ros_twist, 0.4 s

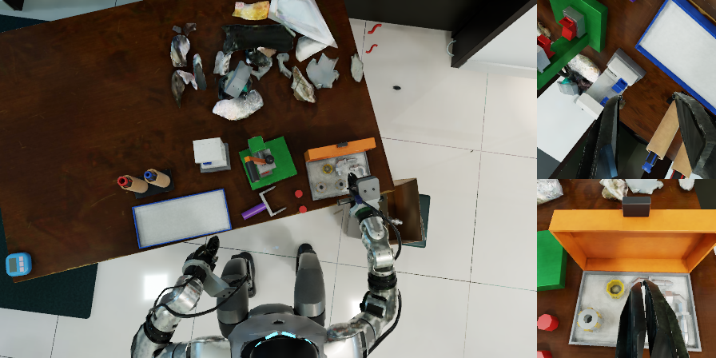R 365 -213 128, 87 17 -46, 17 -99 -4, 0. L 217 149 154, 60 -22 -77, -45 69 -56, 38. Camera 261 5 1189, 10 -1 -99, -5 -100 0

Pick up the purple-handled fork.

right_twist: {linear: {x: -0.088, y: 0.004, z: -0.010}, angular: {x: -0.15, y: 0.25, z: 0.15}}
right_gripper: {position: 0.000}
left_twist: {linear: {x: 0.000, y: 0.000, z: 0.000}, angular: {x: 0.00, y: 0.00, z: 0.00}}
left_gripper: {position: 0.038}
